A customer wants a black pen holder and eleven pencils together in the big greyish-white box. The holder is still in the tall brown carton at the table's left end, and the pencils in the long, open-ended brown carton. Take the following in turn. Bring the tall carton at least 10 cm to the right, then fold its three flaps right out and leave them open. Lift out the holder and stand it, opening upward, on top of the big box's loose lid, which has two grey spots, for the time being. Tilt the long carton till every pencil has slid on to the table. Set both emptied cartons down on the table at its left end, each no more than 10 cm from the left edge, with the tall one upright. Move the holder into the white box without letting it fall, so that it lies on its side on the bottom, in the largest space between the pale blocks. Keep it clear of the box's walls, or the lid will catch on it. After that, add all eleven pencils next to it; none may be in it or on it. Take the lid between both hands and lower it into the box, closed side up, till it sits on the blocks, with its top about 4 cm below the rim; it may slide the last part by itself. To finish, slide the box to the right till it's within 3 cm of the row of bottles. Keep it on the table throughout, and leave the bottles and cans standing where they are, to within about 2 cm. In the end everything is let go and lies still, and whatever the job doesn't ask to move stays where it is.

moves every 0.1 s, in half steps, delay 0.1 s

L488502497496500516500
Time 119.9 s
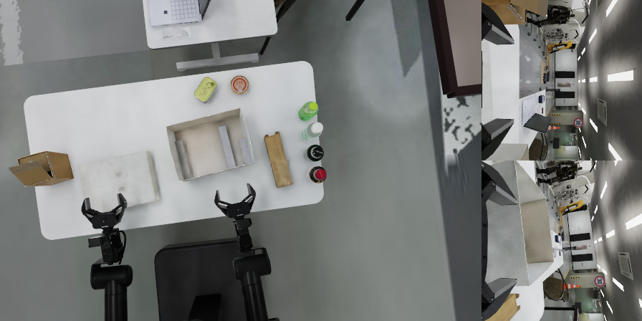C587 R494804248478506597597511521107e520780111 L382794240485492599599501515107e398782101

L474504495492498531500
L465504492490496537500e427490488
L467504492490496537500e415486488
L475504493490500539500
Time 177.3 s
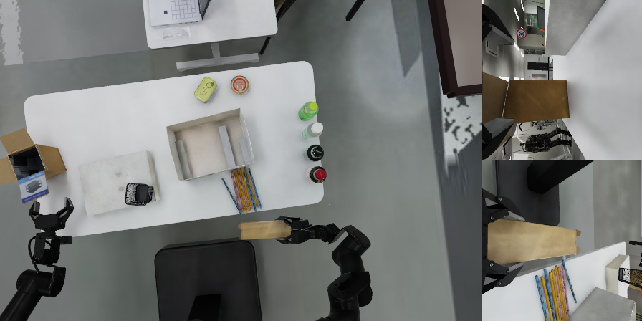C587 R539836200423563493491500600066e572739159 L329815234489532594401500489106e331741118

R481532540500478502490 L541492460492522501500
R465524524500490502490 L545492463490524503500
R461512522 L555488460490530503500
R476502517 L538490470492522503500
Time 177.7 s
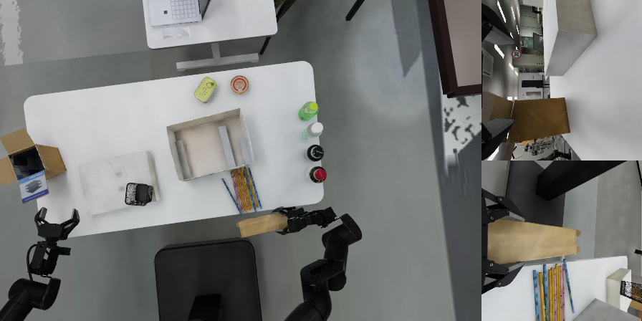C587 R536841206424563483478501598066e558755165 L339812226507537593400498508106e327731116

R476498519e505488509 L539492472490522503500
R471498521e507486511 L556488466488532503500
R479494522 L539490476492522501500
R479492528506502503490 L537490476494520503500
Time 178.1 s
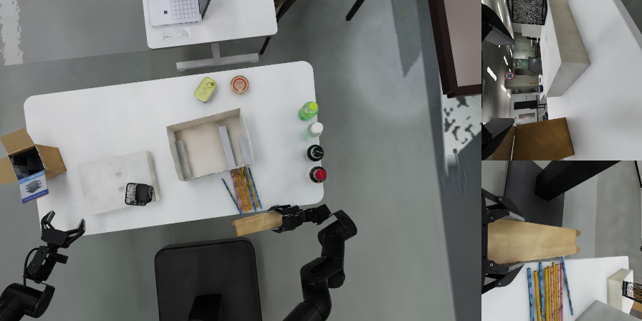C587 R533842207425563481477502597066e558754167 L349809220523543587404498526106e325722115

R470490535506504503490e501488512 L556488470489530505500
R472488537506504505490 L541490478492522503500
R500500500500500500490 L500500500500500500500
R500500500500500500490 L500500500500500500500
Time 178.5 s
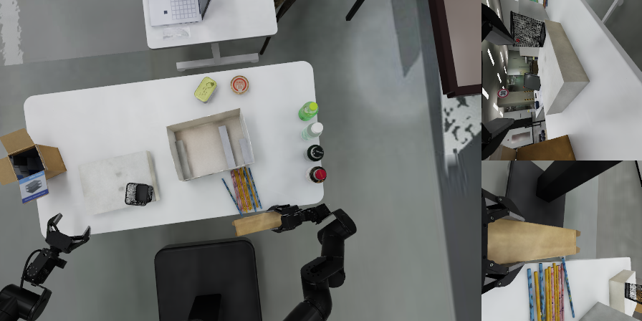C587 R533843207426564480476504597066e558753167 L357808216534548581408498540106e324717115

R504500500 L504500496
L504498496
hold
R494498501
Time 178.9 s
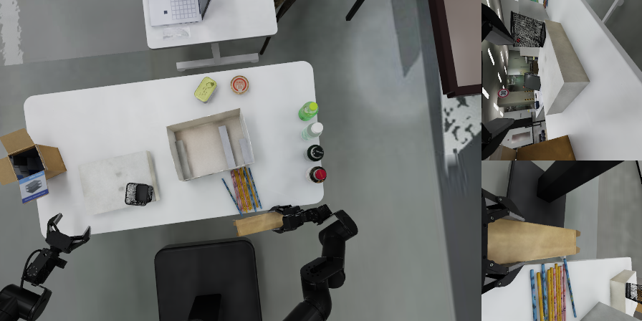C587 R534843206426564480477503597066e558754167 L357808216534548581408498540106e324717115

R496498502
hold
hold
hold
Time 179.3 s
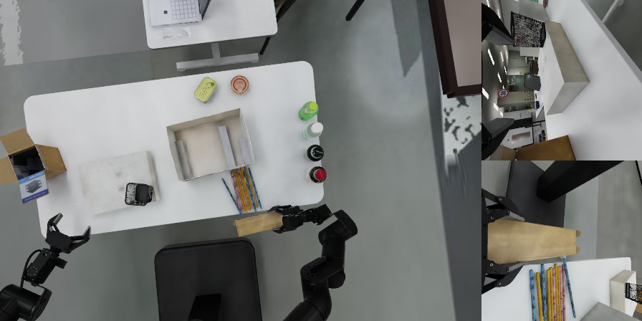C587 R534843206426564480477503597066e558754166 L357808216534548581408498540106e324717115

hold
R500496498502502502490
R505492494504504502490
R513492489504504500490
R517492488502504500490
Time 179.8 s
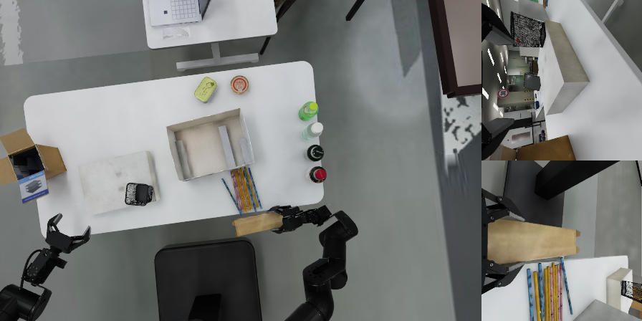C587 R533842206424563483478501598066e560752166 L357808216534548581408498540106e324717115

R513494493
R504498496
R498498498
R496500502
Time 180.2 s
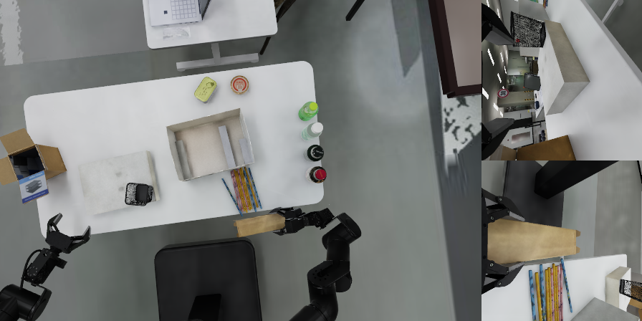C587 R534840205424563484480500598066e562750165 L357808216534548581408498540106e324717115

R495500509
R493502509
R489502509
R487502507
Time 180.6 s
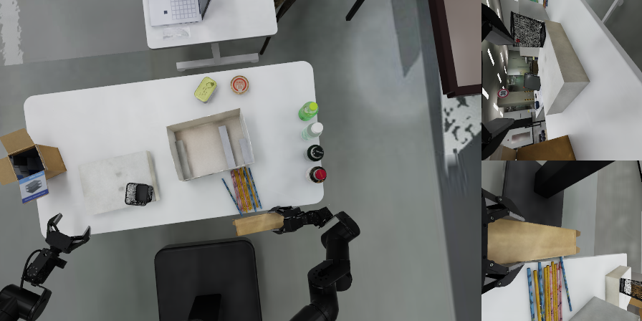C587 R533840207424563484480500598066e563750165 L357808216534548581408498540106e324717115

R485502508
R491500505
R491500505
R491502507
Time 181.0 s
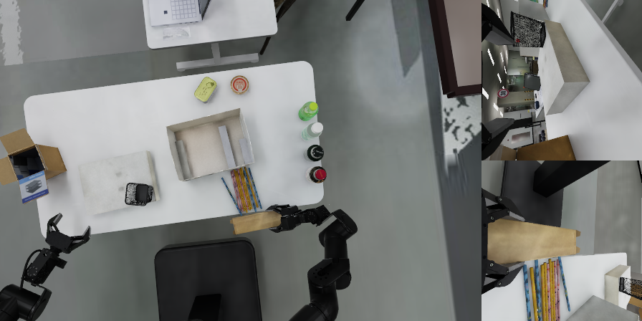C587 R531840208424563484480500598066e562749166 L357808216534548581408498540106e324717115

R493500507
R489502507
R489502507
R491502507
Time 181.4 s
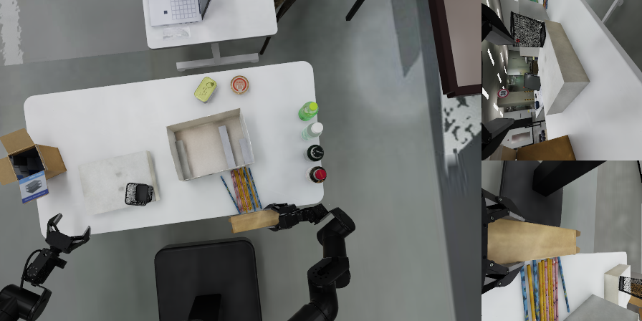C587 R529840209424563484480500598066e562749167 L357808216534548581408498540106e324717115

R489502507
R487502509
R489500505
R494500503
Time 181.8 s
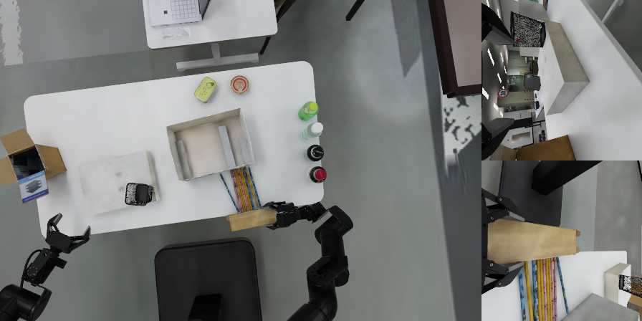C587 R527841211424563484480500598066e562749168 L357808216534548581408498540106e324717115

hold
hold
hold
hold
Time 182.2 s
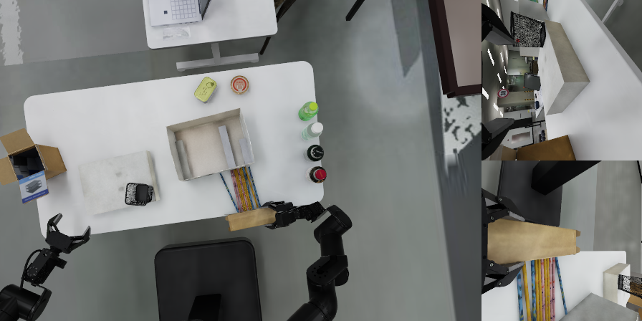C587 R526840211424563484480500598066e562748168 L357808216534548581408498540106e324717115

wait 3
R502490484 L529498495498512504500
R506480468502500498490 L560496489493524505500
R511480471 L551490494496520504500
R495466477500502500490 L551488496498520504500
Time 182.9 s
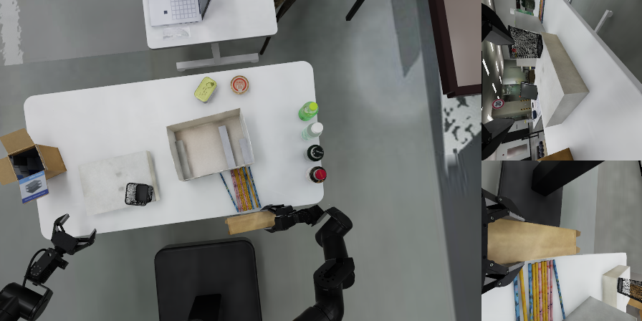C587 R526839207424564485480500598066e567744166 L364808214541552575413497549106e324716116

R471454475 L564492489495526506500
R474456481502502502490 L553490496496520504500
R467462490502504500490 L551488498496520504494
R451464488 L561490493495524506494
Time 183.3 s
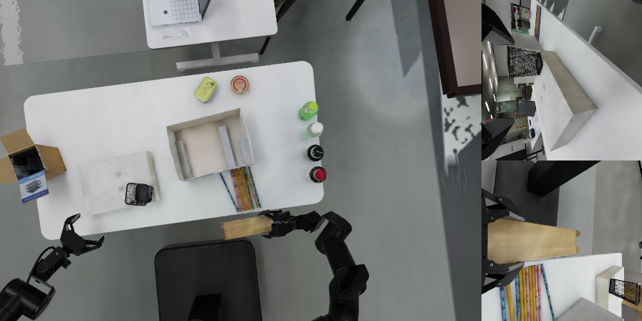C587 R521832203424564486481500598066e574734162 L374807212550557566422496562105e324716116

R453464493500502502490 L555488496498520504500
R450472500 L551488496498518504500
R439480507502504500490 L553490494496520504500
R429478508502504502490 L559488495496522504500
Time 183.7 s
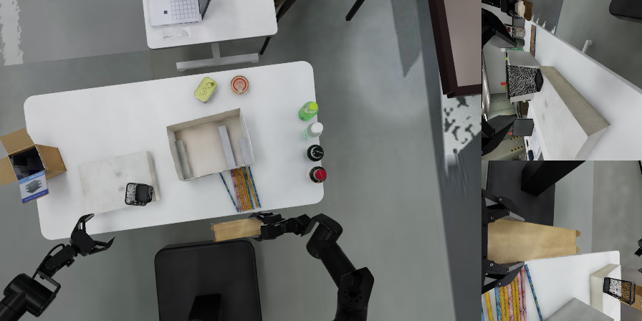C587 R511827202424564487484501599066e577729160 L385806210556561555432496573100e324718117

R431480506 L557490494498522504500
R429480508502504502490 L559488495498522504500
R424480509 L557490494496522504500
R425480506500502502490 L559486497496522504494
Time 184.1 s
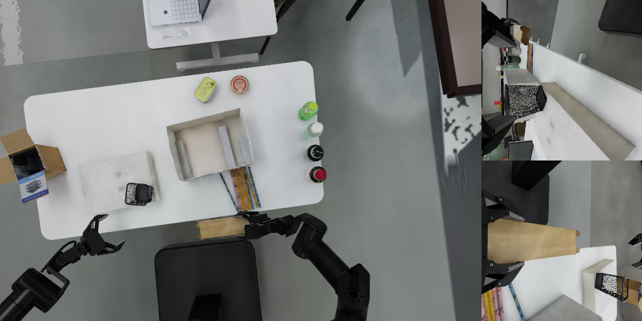C587 R497824204424564490487500599066e576729161 L396805207562566543445497584100e325723119

R423480507e491514509 L559486495498522504494
R423480507502502502490e489518511 L561486495498522504495
R423484501500504502490 L559492495496522504500
R424486497 L563492497498522504500
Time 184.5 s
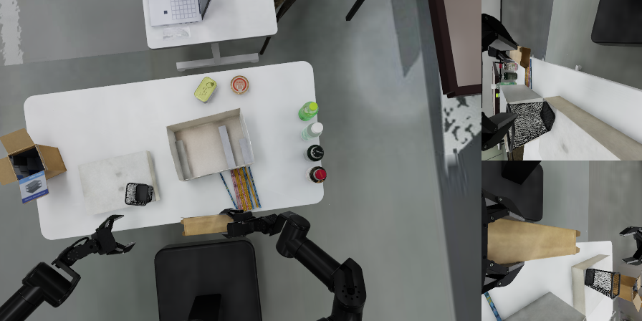C587 R483821206424565493490499599066e574731164 L407804205565570530459498591095e327731124

R423482503500502504490 L561494497498522504500
R423480507 L566498500498522502500
R425480506502502502490 L566506505498522502500
R429480506 L562508505498520502500
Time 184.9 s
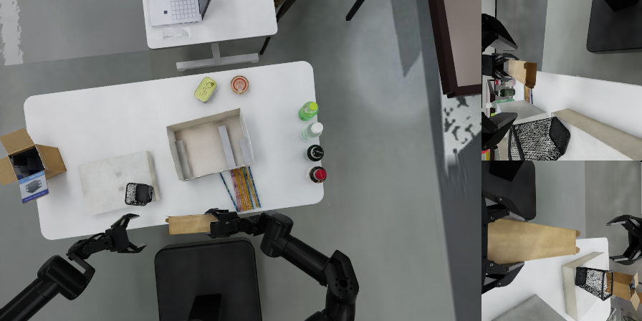C587 R469819207424564494493500600066e570734169 L419805204566572518474499597095e332740131

R452486501 L540504505500512502500
R478492501 L534504504500510500500
R494496501 L532508506500510500500
R496498500 L534510506500510500500e526528523
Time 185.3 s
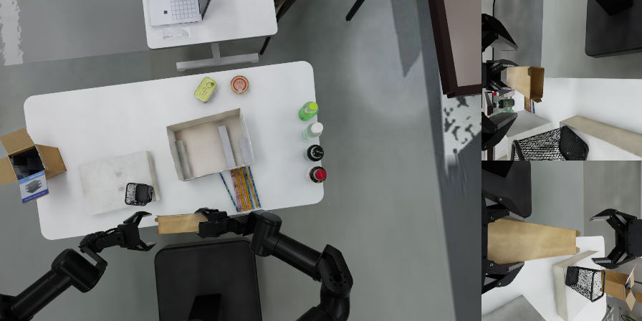C587 R462817208423564495493499600066e567735172 L428806205567573511484500599095e337746138

L528508503498508502500e522522519
L524506501498506500500
L518504504500506500500
L516504502
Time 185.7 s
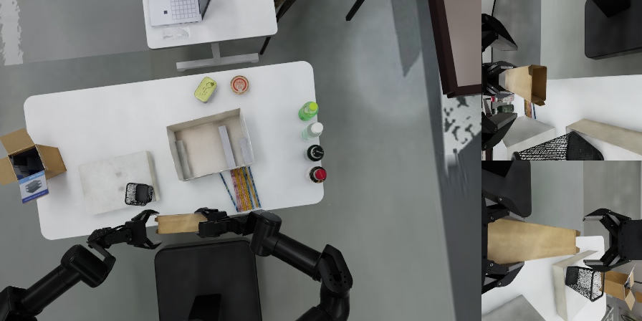C587 R462817208423564495493499600066e567735172 L433808206567574508489500599095e340750141

L516504502500504500500
L516504502500506502500
L514504502
L508500501
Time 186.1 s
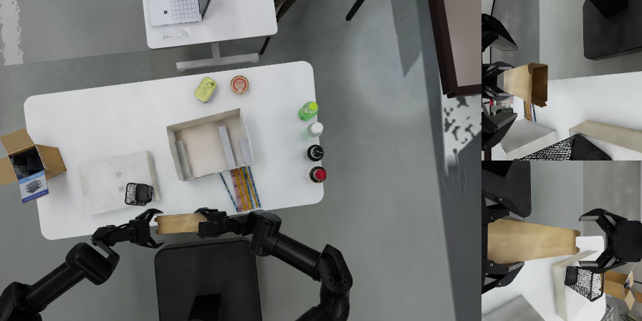C587 R461816208423564495493499600066e567735172 L436808206567574506492500600095e342751144

L502502500
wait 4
L516516502
L530532501
L536540498500502498500
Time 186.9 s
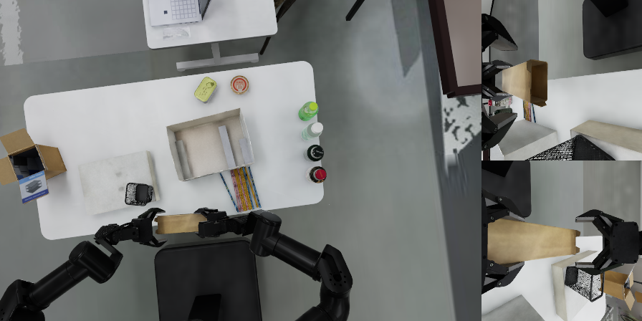C587 R461817208423563495493499600066e567735172 L438811207566575506492500600095e344752145

L537542496
L521528496500500500475
L509510495500500498475e501498506
L500502500500500500482e495492506
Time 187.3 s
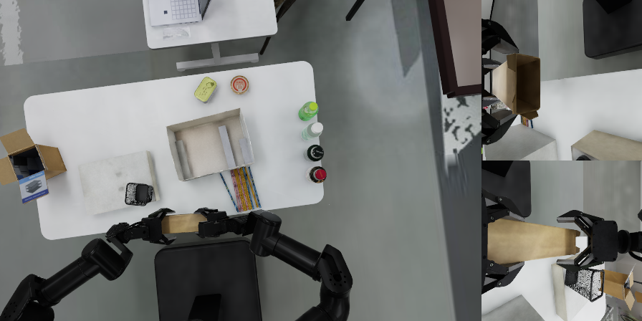C587 R461817208423563495493499600066e567735172 L444817206567574505493499600081e348756146

hold
hold
hold
hold
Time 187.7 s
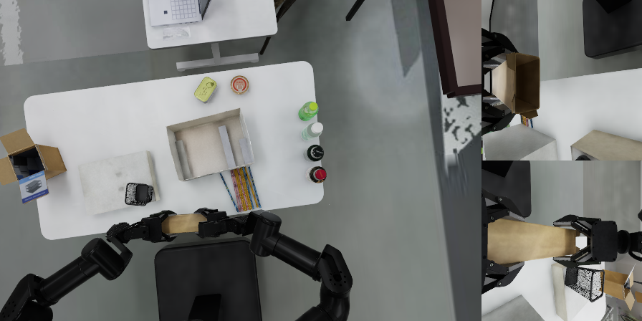C587 R461817208423563495493499600066e567735172 L443817207567574505493499600071e348755147

L500500500500500500464
L500500500500500500464
L500500498498500500470
L500500498498500500470
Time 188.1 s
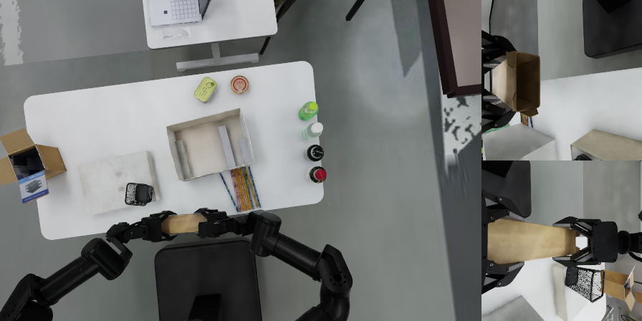C587 R461817208423564495492499600066e567735172 L443817207567574506493499600065e348755147

L500500498500500500470
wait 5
R500498502500502500514
R500498502500502500514
R502500500498500500513
R502502498
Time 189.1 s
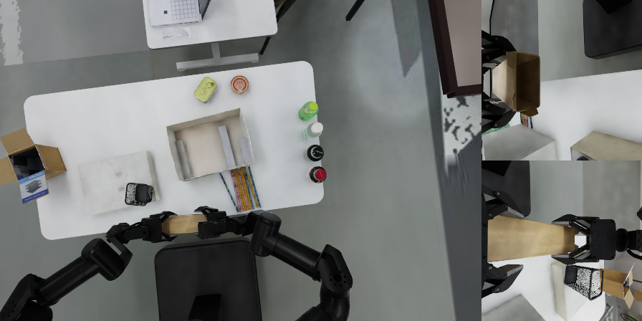C587 R461816208423563495493499600077e567735172 L443817206567574505493499600066e348755147

hold
hold
hold
R500502498500500500515
R500500498500500500515
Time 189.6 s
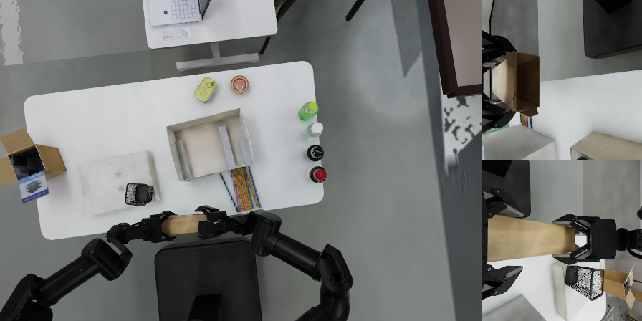C587 R461816208423563495493500600081e567735172 L443817206567574505493499600066e348755147

R500500498500500500511
hold
hold
hold
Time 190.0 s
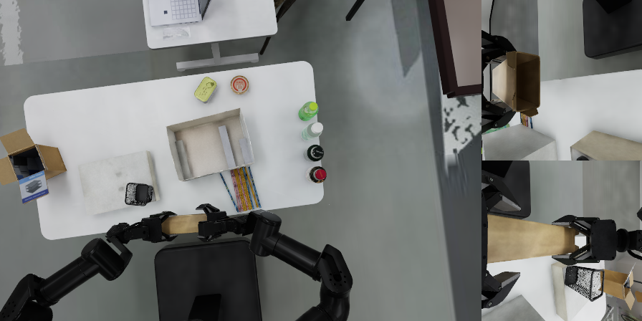C587 R461816208423563495493500600094e567735172 L443817206567574505493499600066e347755146

hold
L473498489500492500490
L446498476500482500490
L431502466498480500490
L459502475498488500490
R504488500 L456502477498488500490
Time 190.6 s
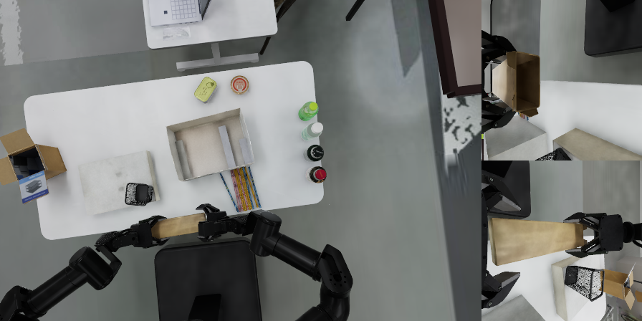C587 R461816208423563495493500600094e567735172 L434816203566574513482499598066e340751138

R508476501502498500500 L447498472498482498490
R509468505 L429502466498478502490
R507478507504500500500 L457502475498488502490
R501484506510494501500 L459502475498488500490
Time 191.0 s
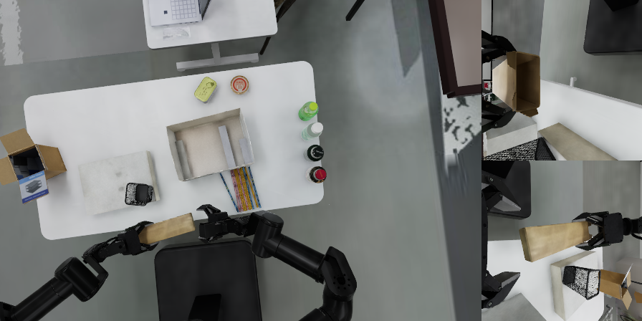C587 R463813208423563495492499600094e569733171 L423816198564574520471499596066e334744129

R497484508514490502500 L447498472500482498490
R495482506516488502500 L430502464498480502490
R498488504510492501500 L457504473498488502490
R496490504510492501505 L459504475498488502490
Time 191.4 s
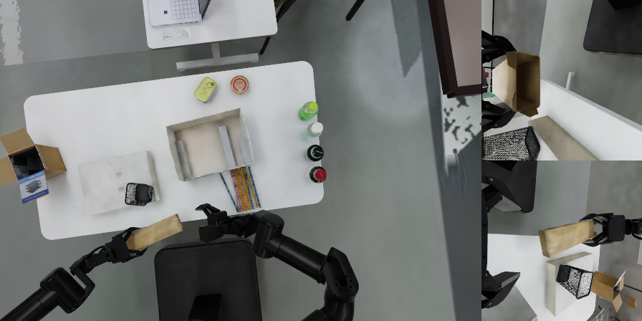C587 R462810209423563496486490598094e570732171 L412815194561574528460499591066e328734122

R495488506516488502505 L447498472498484498490
R493488507520484502500 L429502466498480502490
R495492506512490501500 L453506474498488502490
R493492505512492501500 L457504469498488502490
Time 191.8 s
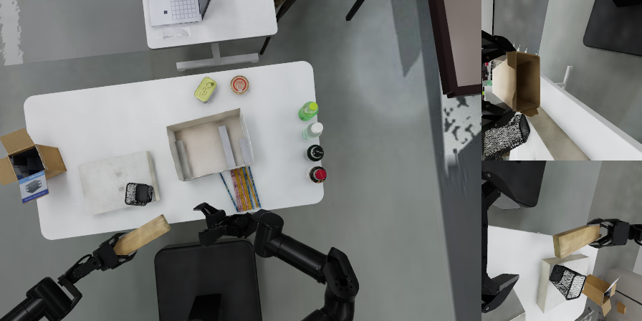C587 R462808209422563496478479595099e570732171 L402815190558574535450499586066e325722118

R492490503516486502500 L445502468498482500490
R489488505518484502500 L432504460496480502490
R493492505512490501500 L455506473496488502490
R491490505514490502500 L452506476496486502490
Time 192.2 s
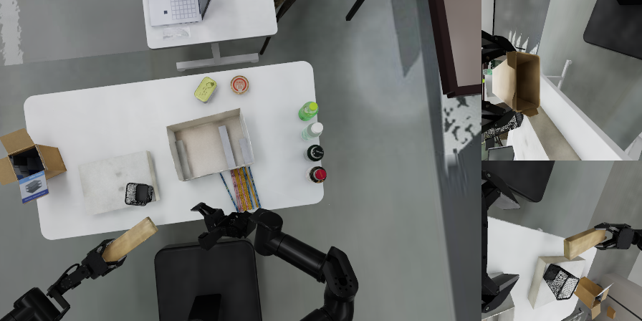C587 R461807210422563496471469590099e569732172 L391814185554574541440499580066e324710116

R491490505518486502500 L440502477498480500490
R489486507520486502500 L427508472498478502490
R489488509520486502500 L428508478498476500490
R487486507522484502500 L425508485498474500490
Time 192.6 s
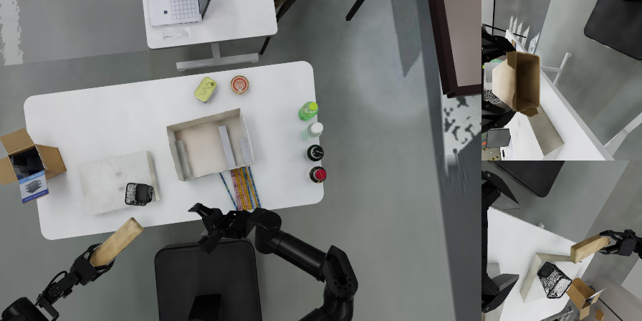C587 R459805211422562497463457582099e569731172 L380814182548573548430500571066e324702115

R489488507520484502500 L433510490498476502490
R489488509520484502500 L432510496498476502490
R489488511522484502500 L429508504498474500490
R487488509520486502500 L433508506498476502490
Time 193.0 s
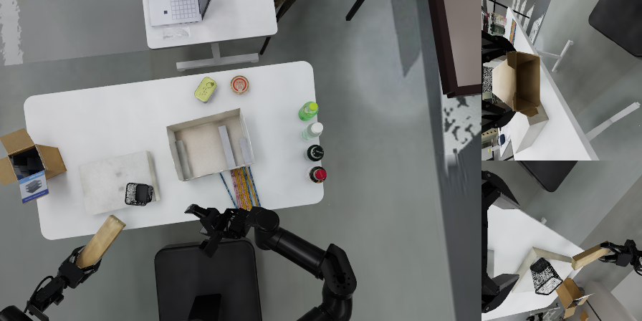C587 R458803212421562497454445570099e568731174 L366815181539574555418501557066e324699114

R487488509520486502500e494508503 L435508509498476502490
R485486508522484502500e491510505 L432508512500472500490
R487492507518486502500 L436508513500474502490
R485492506518486502505 L440512515500476500490
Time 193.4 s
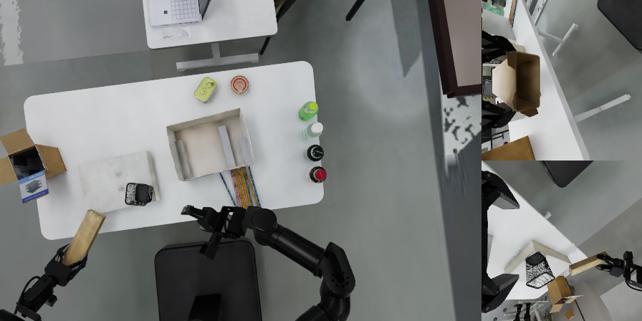C587 R456801213421561498448435556099e567732175 L352817184528574561409500541066e324698113

R485490510522484502505 L435514521500472500490
R485488510520486504500 L444514518500476500490e499510508
R485488510522486502500 L447516522500476500490
R483488510524484503500 L443524526498472500490
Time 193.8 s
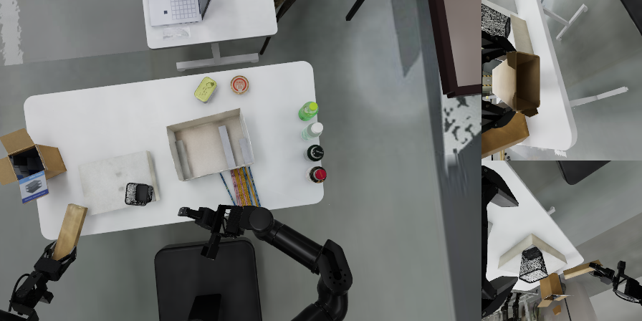C587 R453800215420560499444427540103e565732177 L340819188516574565403501524066e324701114

R483486510520488502500 L455520523498476500490
R483490512520488502500 L460520532500476500490
R481488512524484503500 L455528541500472500490
R483490510520486502500 L461524538502478500490
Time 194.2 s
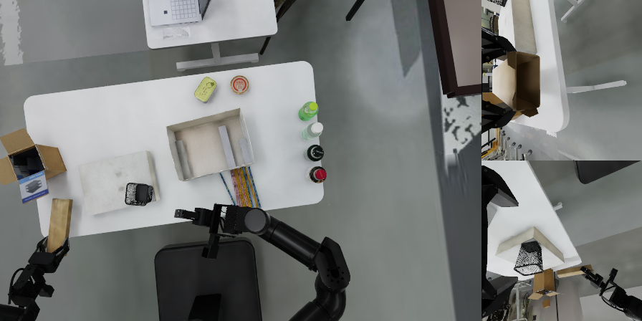C587 R451798216420560500442422522103e563732179 L330824194504575566400501505066e324707114

R481488512520486502500 L463526540502478500490
R479490512524484503500 L459534544500474500490
R481488512520488502500 L469526541500478500490
R479490512522486502500 L476536535502486500490
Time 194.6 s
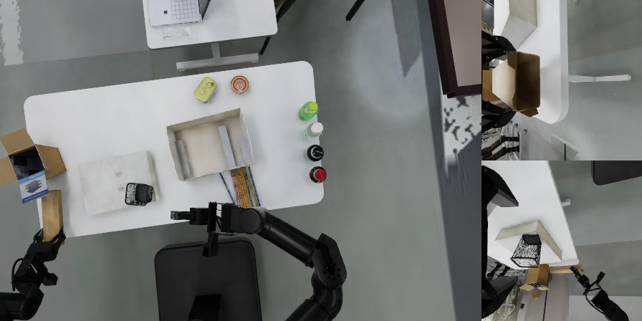C587 R448797218419559501442419504103e561732181 L322830202492575566401500488066e324717115

R476488513530482503500 L478552532502492500490
R472488515532480502500 L488550519
R472490515532480502500 L492534513
R470492515532480504500 L497524506
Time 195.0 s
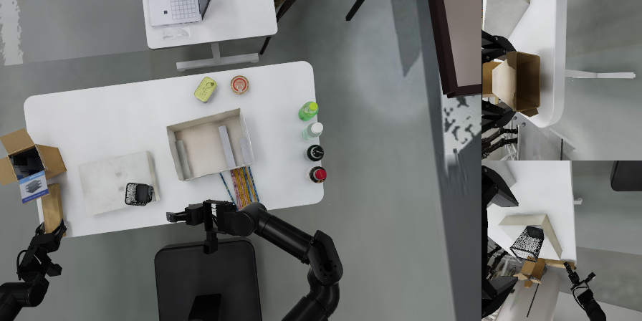C587 R444796220418557502443420479103e558732184 L318839207489574566401500483066e326728117

R472494515532480502500 L500520502
R472498513532480502500 L500510500
R472498513530480501500e479512512 L500504498
R472504513530480501500e477514511 L502504496498500500514
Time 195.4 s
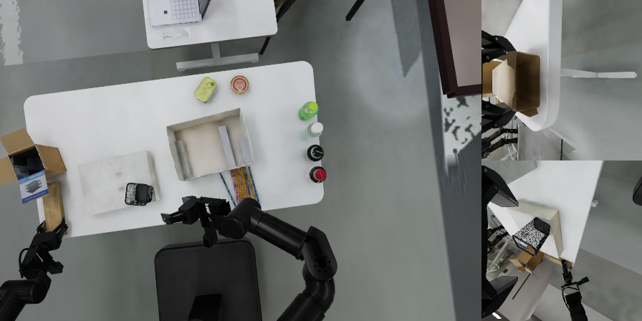C587 R439796223417556504449428453103e554732187 L317841208489574566402500483066e327731117

R470504513530480503500 L502504496498500500507
R471510511530480501500 L500504498500500500525
R472510513532482500500 L500502498500500500519
R475508511528484501500 L501472494498498500514
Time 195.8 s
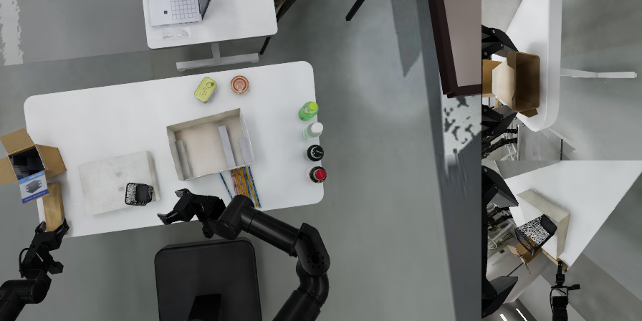C587 R434798226416554504458441431103e550734189 L317841208489574566402500483083e327730117

R479508508522486501500 L503442492
R481510510520488500500 L498426496
R485504506512494501500 L500454498
R485508506516492500500 L506454501503494494494
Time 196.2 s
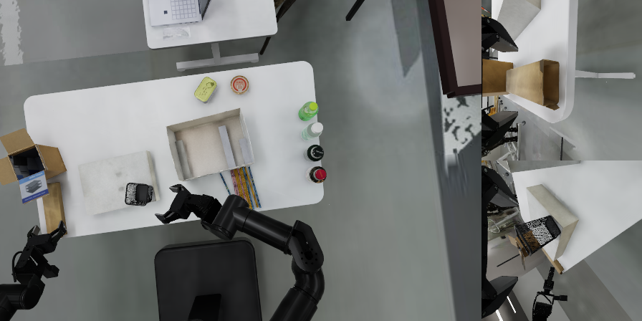C587 R431800228416553505465453419103e547735190 L318831206488575565402500482091e325721116

R481514510524486499500 L516440502506488487494
R481512504518488500500 L512444503505490491495
R479510508520488500500 L517450506504486486490
R477514511528484501500 L527442509506478479491
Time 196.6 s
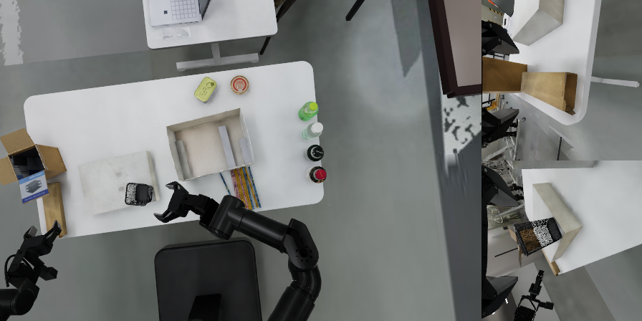C587 R428803230415553506472466410103e544736191 L320821207489574567404509474085e324712115

R481510506518490500500 L517456510506486487493
R483512504516490500500 L517462508505488489489
R483514508520488500500 L519458508506482485491
R483514506518490500500 L519456510506484487494
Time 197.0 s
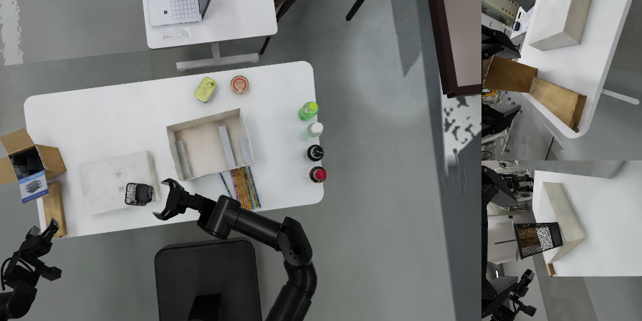C587 R425805232415552507481481404103e541738192 L324812209489572568410521462073e324706115

R488508503510494501500 L511474505503492492500
R490506501508494501500 L509478505503494494490
R490506503510494499500 L509478505503492492490
R490506503510494499500 L507478505503492492493
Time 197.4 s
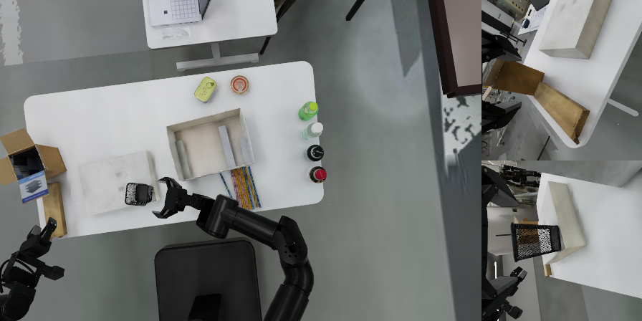C587 R423807233414551507486490402103e539739193 L327806210489572569415528456064e324702114

R490504503508496501500 L506482503503492494500
R492504503506496501500 L506484505503494494500
R492504501506496501500 L508486503503494494500
R494504501506496501500 L506484505502496496500
